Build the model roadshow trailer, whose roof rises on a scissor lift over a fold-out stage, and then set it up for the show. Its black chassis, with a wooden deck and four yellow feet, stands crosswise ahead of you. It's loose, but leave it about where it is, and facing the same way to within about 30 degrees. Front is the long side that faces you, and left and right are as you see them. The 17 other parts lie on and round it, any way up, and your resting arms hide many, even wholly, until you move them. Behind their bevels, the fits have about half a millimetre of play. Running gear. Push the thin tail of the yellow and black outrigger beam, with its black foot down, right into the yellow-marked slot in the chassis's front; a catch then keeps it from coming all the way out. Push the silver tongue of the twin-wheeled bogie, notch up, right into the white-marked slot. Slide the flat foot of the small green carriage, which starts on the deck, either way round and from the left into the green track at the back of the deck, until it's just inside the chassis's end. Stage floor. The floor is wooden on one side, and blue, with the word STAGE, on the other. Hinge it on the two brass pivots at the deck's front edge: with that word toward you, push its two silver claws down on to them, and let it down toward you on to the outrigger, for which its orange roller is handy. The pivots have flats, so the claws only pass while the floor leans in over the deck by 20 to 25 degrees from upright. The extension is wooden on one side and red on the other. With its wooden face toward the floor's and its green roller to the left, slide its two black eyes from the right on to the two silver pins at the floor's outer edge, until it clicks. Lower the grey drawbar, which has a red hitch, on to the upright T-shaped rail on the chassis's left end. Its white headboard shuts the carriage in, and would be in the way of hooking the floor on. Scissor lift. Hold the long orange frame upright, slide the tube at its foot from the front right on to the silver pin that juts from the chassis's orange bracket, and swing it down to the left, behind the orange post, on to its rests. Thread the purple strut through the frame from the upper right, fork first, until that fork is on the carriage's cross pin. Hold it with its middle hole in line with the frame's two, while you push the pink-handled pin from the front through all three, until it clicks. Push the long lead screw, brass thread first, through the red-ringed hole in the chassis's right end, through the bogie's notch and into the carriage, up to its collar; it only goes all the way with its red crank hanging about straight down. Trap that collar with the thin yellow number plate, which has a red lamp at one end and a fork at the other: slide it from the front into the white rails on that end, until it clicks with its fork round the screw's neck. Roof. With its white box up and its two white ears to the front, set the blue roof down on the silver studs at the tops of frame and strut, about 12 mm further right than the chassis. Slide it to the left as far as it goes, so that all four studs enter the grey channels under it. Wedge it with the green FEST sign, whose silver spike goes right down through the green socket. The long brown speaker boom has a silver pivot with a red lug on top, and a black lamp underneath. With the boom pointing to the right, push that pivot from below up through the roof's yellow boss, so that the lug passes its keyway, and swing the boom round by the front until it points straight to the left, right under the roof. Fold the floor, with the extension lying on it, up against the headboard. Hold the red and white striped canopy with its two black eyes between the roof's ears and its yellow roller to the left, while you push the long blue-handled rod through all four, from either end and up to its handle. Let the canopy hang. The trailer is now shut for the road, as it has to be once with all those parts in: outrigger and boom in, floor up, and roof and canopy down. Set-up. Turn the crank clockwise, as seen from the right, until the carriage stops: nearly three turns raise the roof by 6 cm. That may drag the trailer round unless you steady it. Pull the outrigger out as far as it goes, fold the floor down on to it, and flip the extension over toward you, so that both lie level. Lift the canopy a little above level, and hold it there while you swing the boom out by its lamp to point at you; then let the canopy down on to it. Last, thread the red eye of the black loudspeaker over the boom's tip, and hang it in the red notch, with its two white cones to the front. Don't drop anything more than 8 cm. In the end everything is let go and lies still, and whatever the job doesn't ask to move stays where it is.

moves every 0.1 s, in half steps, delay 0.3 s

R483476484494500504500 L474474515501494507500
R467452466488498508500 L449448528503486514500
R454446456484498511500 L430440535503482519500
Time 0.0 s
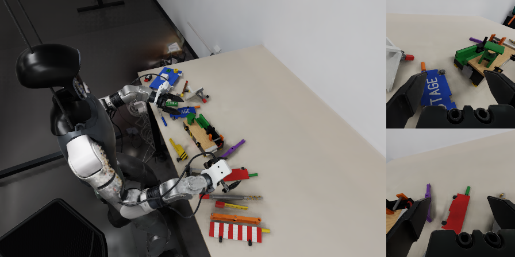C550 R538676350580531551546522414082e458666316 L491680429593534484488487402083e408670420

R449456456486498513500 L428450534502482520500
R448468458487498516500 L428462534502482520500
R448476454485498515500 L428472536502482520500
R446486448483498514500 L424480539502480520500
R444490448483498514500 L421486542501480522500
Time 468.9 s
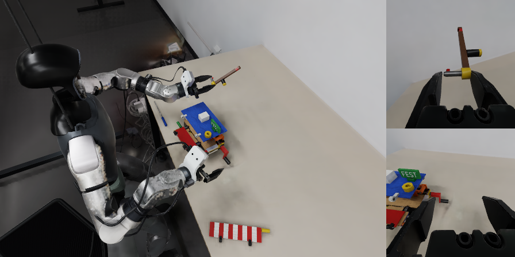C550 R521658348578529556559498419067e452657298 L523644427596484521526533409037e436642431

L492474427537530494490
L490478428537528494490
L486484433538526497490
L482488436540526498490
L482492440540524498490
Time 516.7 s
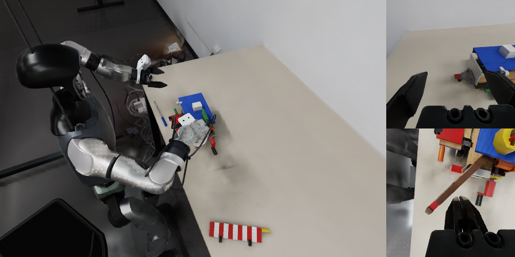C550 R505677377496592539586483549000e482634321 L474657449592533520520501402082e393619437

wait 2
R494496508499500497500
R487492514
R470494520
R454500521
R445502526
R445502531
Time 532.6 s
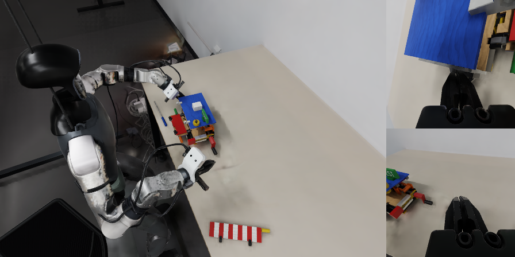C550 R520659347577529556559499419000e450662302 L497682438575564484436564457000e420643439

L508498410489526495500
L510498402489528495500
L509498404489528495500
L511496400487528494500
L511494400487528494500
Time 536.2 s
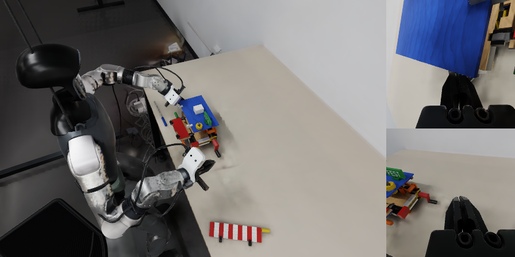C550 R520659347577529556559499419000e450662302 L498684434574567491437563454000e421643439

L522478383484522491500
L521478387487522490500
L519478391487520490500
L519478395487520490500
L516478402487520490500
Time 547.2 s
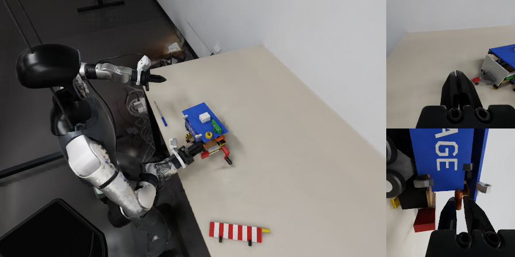C550 R515675379581478554480402491010e463663317 L474657447593531519520501402000e386639436

hold
hold
R500500500500500500514
R500500500500500500513
R500500500500500500511
hold
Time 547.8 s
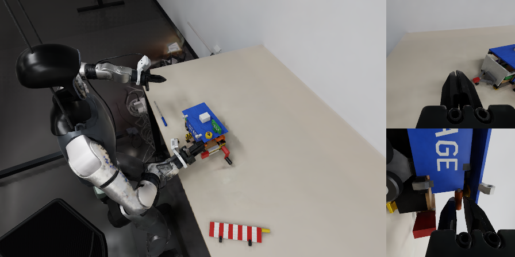C550 R516675379581476554478403490016e463664318 L474657447593531519520501402000e386639436

hold
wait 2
R488504493
R480506487
R474508484
R482504492
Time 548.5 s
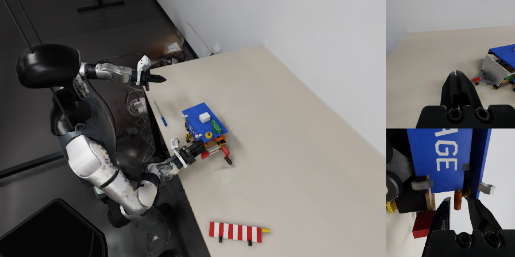C550 R515675379581476554478403489022e463664318 L474657447593531519520501402000e386639436

R483502495
R483504493
R480506491
R480506491
R480504491
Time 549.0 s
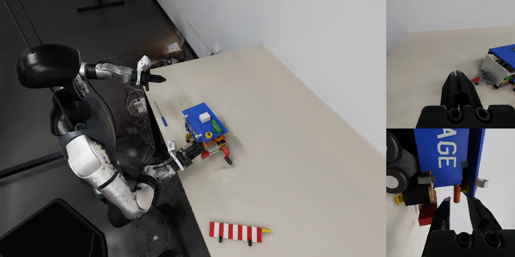C550 R512676376581476554479403489022e461664316 L474657447593531519520501402000e386639436

R483504493
R489502495
R492502499
R492502499
R492504499
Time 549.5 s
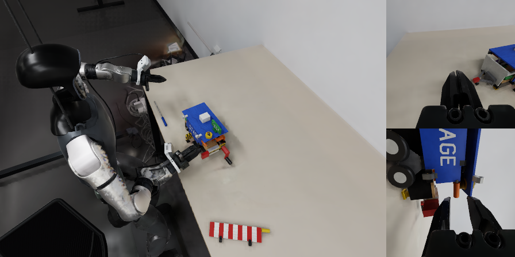C550 R510677374581476554479403489022e460665314 L474657447593531519520501402000e386639436

R494504499
R496502498
hold
hold
hold
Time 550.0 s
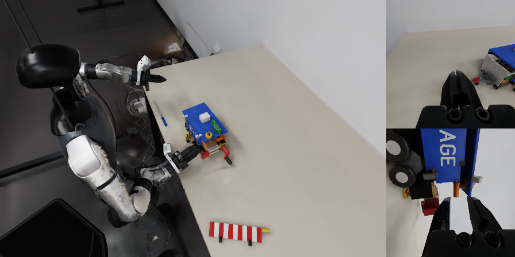C550 R509677374581476554478403489022e459665314 L474657447593531519520501402000e386639436

hold
R488500508504494515500
R478502516510490528500
R471504522514488539500
R471506522516490544500
R468504523514488543500
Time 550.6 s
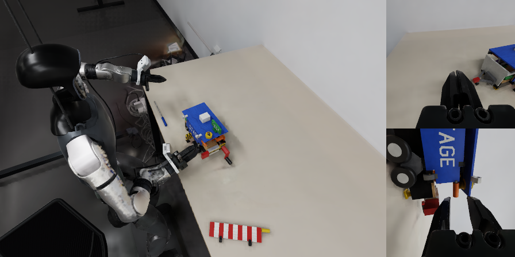C550 R506677376580481556487402486022e459664313 L474657447593531519520501402000e386639436

R467500525514486543500
R466498529512484542500
R462498532512482542500
R461498535510480543500
R458498536506478542500
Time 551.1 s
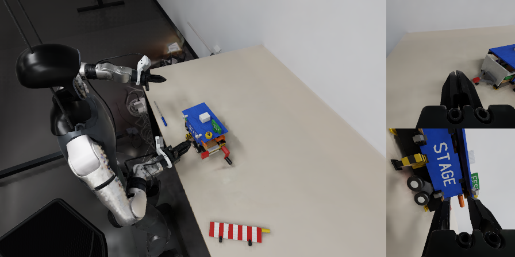C550 R499677381577500564519405477022e459663311 L474657447593531519520501402000e386639436

R457502538504476541500
R458500541503474538500
R457504544499472537500
R456506546497470536500
R459514545496470535500
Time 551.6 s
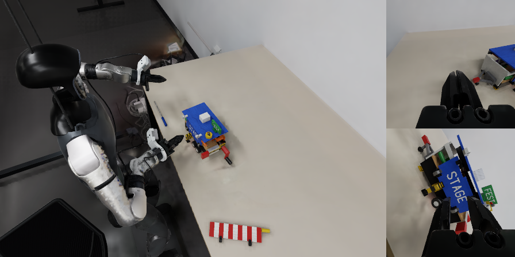C550 R491678389563519576550415480022e461662311 L474657447593531519520501402000e386639436

R458518547494470534500
R462522547492470534500
R465526546489470535500
R470528544489470535500
R472528545489470535500
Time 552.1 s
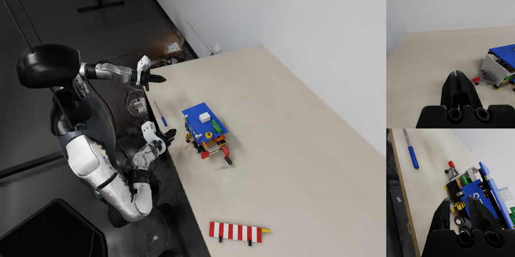C550 R483681398541533585569428495022e464661314 L474657447593531519520501402000e386639436

R475528542491470535500
R479526539492472534500
R488516528496480524500
R490510522497482523500
R490506522499482522500
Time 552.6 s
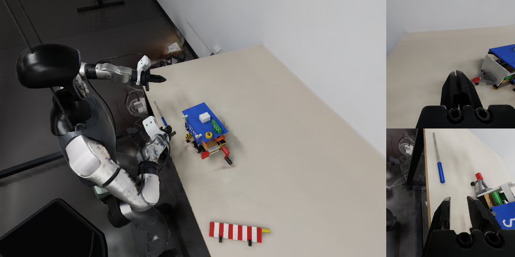C550 R476688406511547587583447518022e468660321 L474657447593531519520501402000e386639436

R494506524499484522500
R495500517500488515500
R497498516500490515500
R497496516502488516500
R497498518501488518500
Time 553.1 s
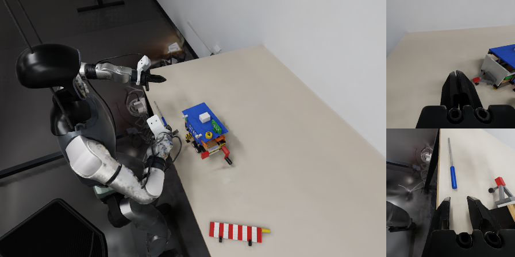C550 R474692410494551586586459530022e470660326 L474657447593531519520501402000e386639436

R497498518503488519500
R499496517503490514500
R502490512502494510500
R503486508504498506500
R500484509505500504500
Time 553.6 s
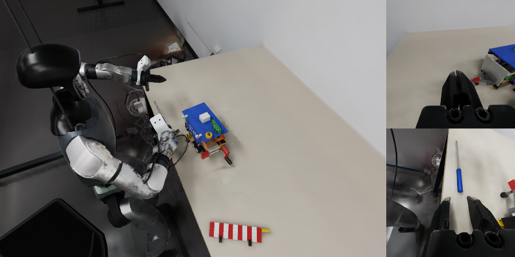C550 R473694412482551584587469538022e471660329 L474657447593531519520501402000e386639436

R502484510
R501486507
R502490505
R500492504
R501496503
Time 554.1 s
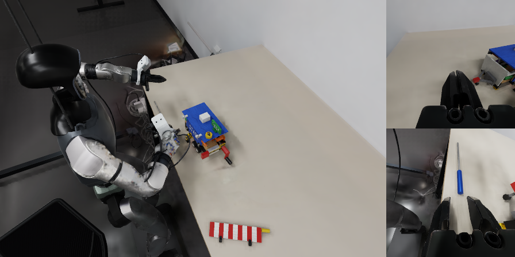C550 R473693413480550584587470539022e471659331 L474657447593531519520501402000e386639436

hold
hold
hold
R471474511490500509513
R444448524479498517513
R456462520467502521508
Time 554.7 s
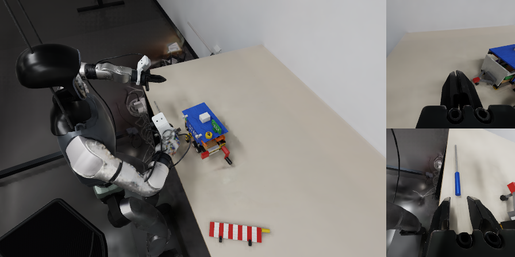C550 R473692413480550584588471538024e472658333 L474657447593531519520501402000e386639436

R485498509460506517500
R515524500463508515500
R524528500472508510500
R519522502483506508500
R519518502487506505500
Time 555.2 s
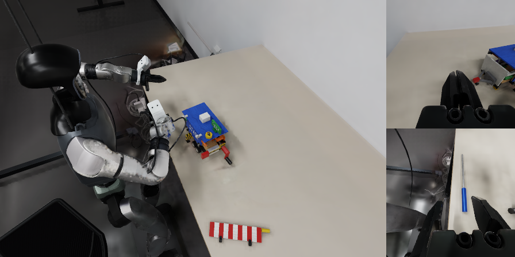C550 R468687418474563574590488542035e474655339 L474657447593531519520501402000e386639436

R515514505487504505500
R517514505488502503500
R515514505488502503500
R511512500492502503500
R508508497
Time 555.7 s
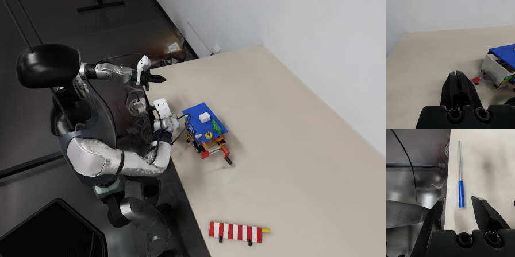C550 R471690419473569567591497540035e474652344 L474657447593531519520501402000e386639436

R503504497
hold
hold
hold
hold
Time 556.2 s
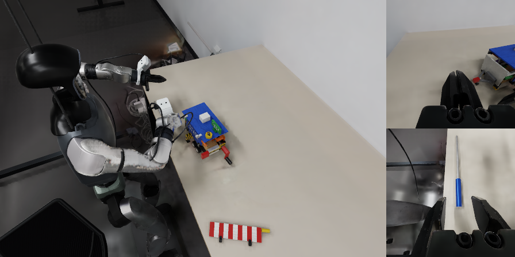C550 R472691419472570565592499540035e474651347 L474657447593531519520501402000e386639436

R501516507503500499500
R502528512505500498500
R502526510
R501526507
R500522509
R499524508
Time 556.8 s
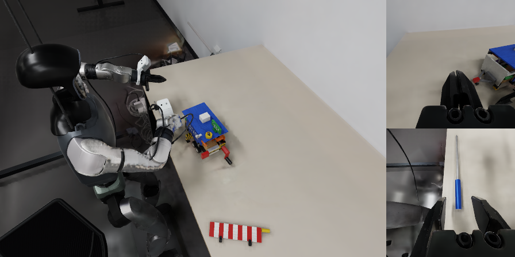C550 R472694421472569567592499540035e473652348 L474657447593531519520501402000e386639436

R499522508
R500516504
R500516504
R498514506
R499518506
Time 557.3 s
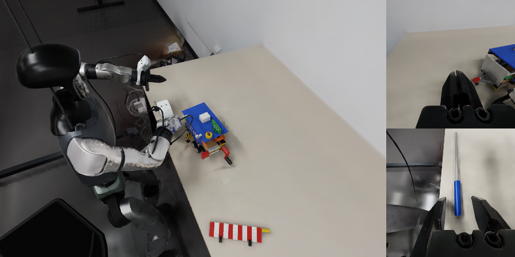C550 R471697424472569567592498540035e471653351 L474657447593531519520501402000e386639436

R498516504
R503516497
R504516491
R504516491
R504516491494502498500
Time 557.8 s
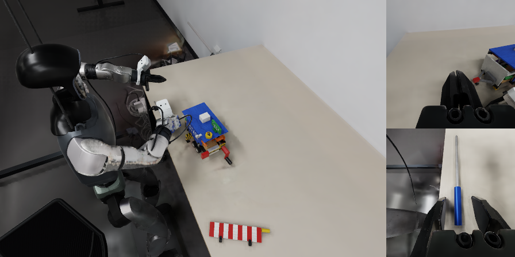C550 R470697426471567569591498540035e470653353 L474657447593531519520501402000e386639436

R504516491494502498500
R504516491
R504516491494502498500
R504516491
R504516491494504498500
R504516491494504498500
R504516491
R502514490
R502514490
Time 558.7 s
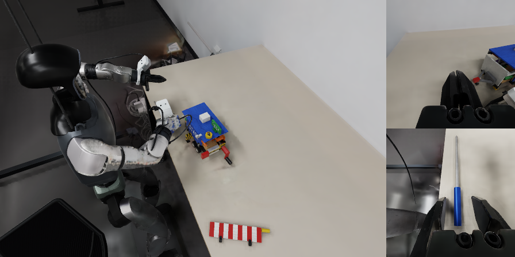C550 R470697426472567569591496540035e470653353 L474657447593531519520501402000e386639436

R500514491
R500514491
R500514491
R500514491
R502500479497500503500
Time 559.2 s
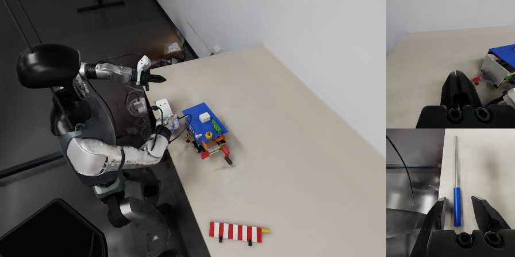C550 R470697426473567569591496540035e470653352 L474657447593531519520501402000e386639436

R505486467
R508472457
R501460463499498506500
R491462485506496507500
R487474499506496507500
R491486505505498504500
R493488506505498504500
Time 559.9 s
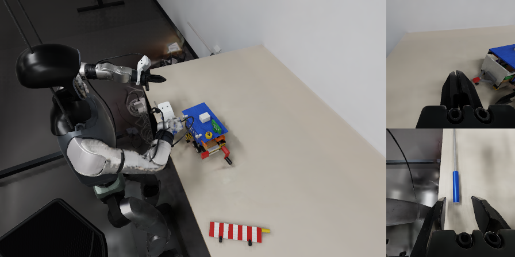C550 R474694418474570566592497539035e473653346 L474657447593531519520501402000e386639436

R493488506505498504500
R493488506505498504500
R496490505
R497494503
hold
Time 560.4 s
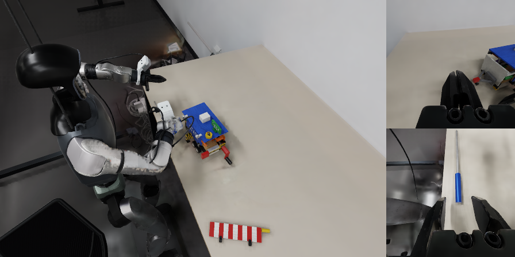C550 R472693418472569567592498540035e474653345 L474657447593531519520501402000e386639436

hold
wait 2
R489486476502506510500
R479470452505512519500
R473460441508514523500
R487444440509522519500
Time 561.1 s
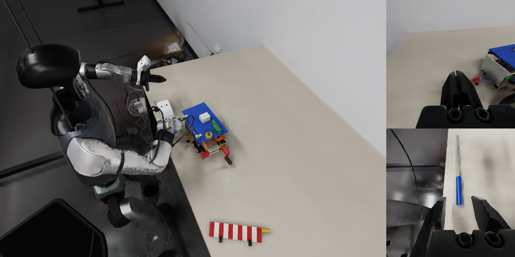C550 R471691416470567568592502539035e474654340 L474657447593531519520501402000e386639436

R514438432510534513500
R537440435507540503500
R544446443505538498500
R540458458504530495500
R545466456503530493500
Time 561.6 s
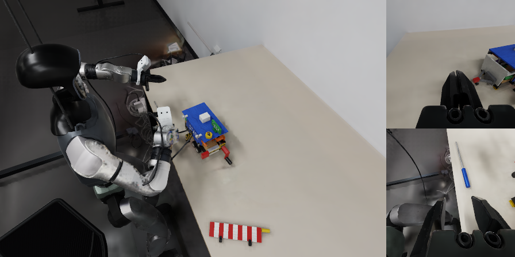C550 R472682403478560577597511520035e473656327 L474657447593531519520501402000e386639436

R552470451502534490500
R548474455500530489500
R548474453499530487500
R553474449499532487500
R549480452498530488500e491488466
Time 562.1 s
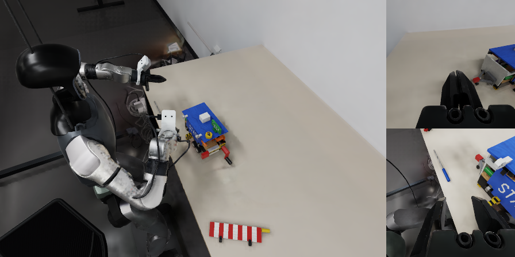C550 R482674393500558581600505497035e471656317 L474657447593531519520501402000e386639436

R550476450499532487500e491486466
R552476446499534487500
R545478452501528487500
R548478449501530487500
R553476442502534486500
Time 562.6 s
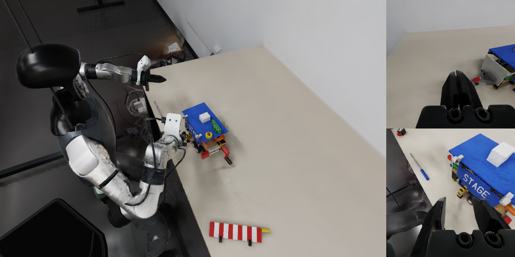C550 R492668383524556579597495475035e469654311 L474657447593531519520501402000e386639436

R546478448501530487500
R548476445501532487500e485486469
R550476439503534488500e482486466
R543480447504530491500
R545476446508532491500
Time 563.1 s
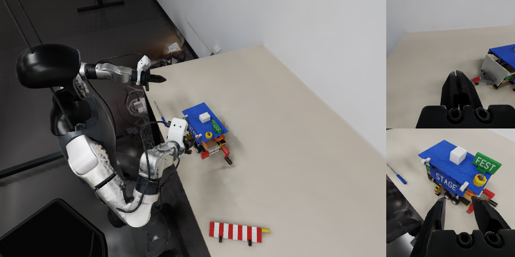C550 R502662373545551573588486455035e465654305 L474657447593531519520501402000e386639436

R549474438510536491500
R542480444508530492500
R541484446512528492500
R538492447513526495500
R541494446513526495500
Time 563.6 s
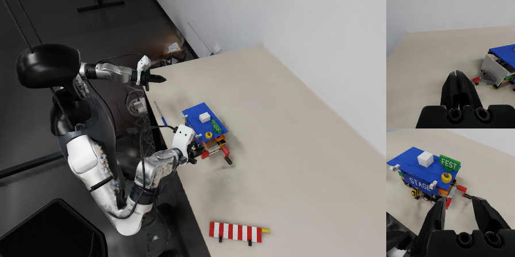C550 R510657361564544564575485436035e461653301 L474657447593531519520501402000e386639436

R530492461509520495500
R525502467510516498500
R519510471509512500500
R519514471509510500500
R517512475508508497500
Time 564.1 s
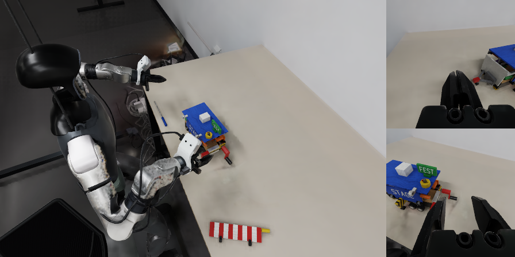C550 R516655354573535559565491425035e456656299 L474657447593531519520501402000e386639436

R515512476507508499500
R515512476507508499500
R512512477507508499500
R511512479504506500500
R509508484
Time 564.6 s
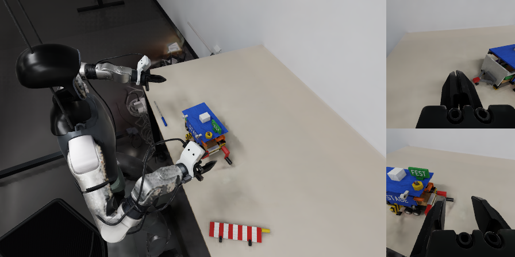C550 R519658349576529558561498421035e452658299 L474657447593531519520501402000e386639436

R505508489
R504508491
R502508490
R502508490
R501508492
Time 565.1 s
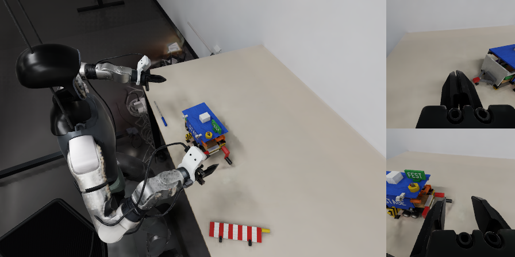C550 R520658348577527558560500420035e450659299 L474657447593531519520501402000e386639436

R502506494
R502504496
R501504498
hold
hold
hold
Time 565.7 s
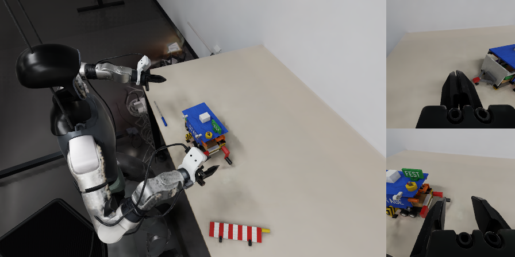C550 R520658347577528557560499420035e450659298 L474657447593531519520501402000e387639436

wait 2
L509514480504514506536
L516530457506530511536
L520546443509540515526
L517556442509540519507
L513558440511540520500
L510560441510540522500
L505558443510540522500
